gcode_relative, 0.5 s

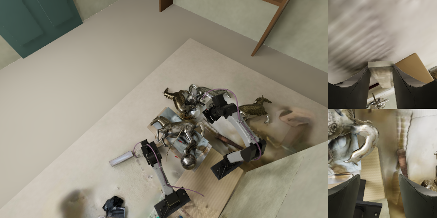R 297 -261 206, 43 3 -90, 22 -97 7, 60. L 442 120 -230, 34 -29 -89, 92 -10 38, 33. Camera 17 285 1257, 42 -25 -87, -51 -86 0

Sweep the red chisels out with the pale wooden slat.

T1 G91 G1 X0.0 Y0.0 Z0.0 A0.0 B0.0 C0.0 S60.5
T2 G91 G1 X3.2 Y26.1 Z0.2 A0.1 B1.3 C-13.6 S0.0
